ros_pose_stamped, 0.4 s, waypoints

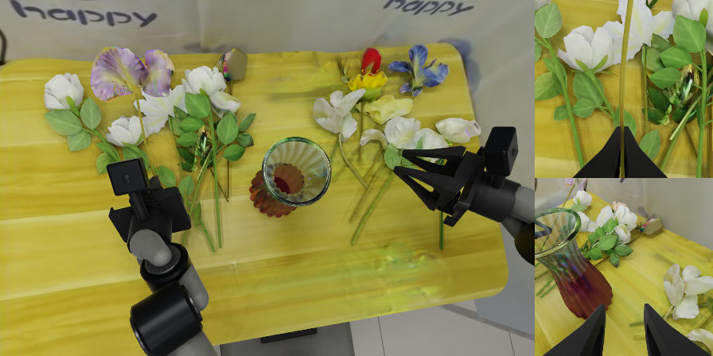R 470 -88 219, 56 71 -43, 72 -67 -17, 30. L 501 289 98, 73 1 -68, 9 -99 8, 2. Camera 409 187 658, 14 -15 -98, -13 -98 13
right_pose: {position: {x: 0.4695, y: -0.0880, z: 0.2194}, orientation: {x: -0.793, y: -0.296, z: -0.455, w: 0.276}}
right_gripper: {position: 0.0295}
left_pose: {position: {x: 0.5011, y: 0.2889, z: 0.0980}, orientation: {x: 0.915, y: 0.059, z: 0.400, w: 0.019}}
left_gripper: {position: 0.0024}

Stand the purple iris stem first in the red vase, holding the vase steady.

right_pose: {position: {x: 0.4219, y: 0.0219, z: 0.2827}, orientation: {x: -0.697, y: -0.282, z: -0.527, w: 0.397}}
right_gripper: {position: 0.0299}
left_pose: {position: {x: 0.4947, y: 0.2255, z: 0.1405}, orientation: {x: 0.833, y: -0.097, z: 0.527, w: 0.141}}
left_gripper: {position: 0.0000}
